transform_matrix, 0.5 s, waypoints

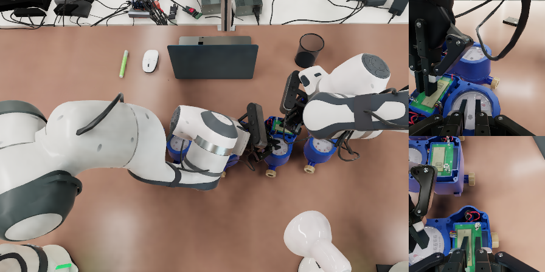R 451 -182 123, 10 36 -93, 97 -26 0, 12. L 378 -151 119, 7 -81 -58, -100 -8 -1, 13. Camera 10 8 957, 42 7 -90, 5 -100 -5
right matrix: 0.239 0.966 0.101 0.451 0.896 -0.260 0.359 -0.182 0.373 0.005 -0.928 0.123; gripper: 0.012
left matrix: 0.042 -0.997 0.070 0.378 -0.575 -0.081 -0.814 -0.151 0.817 -0.006 -0.577 0.119; gripper: 0.013

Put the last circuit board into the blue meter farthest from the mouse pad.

right matrix: 0.237 0.967 0.091 0.432 0.898 -0.254 0.359 -0.232 0.371 -0.003 -0.929 0.186; gripper: 0.013
left matrix: 0.156 -0.986 0.057 0.379 -0.641 -0.145 -0.753 -0.083 0.751 0.081 -0.655 0.175; gripper: 0.004
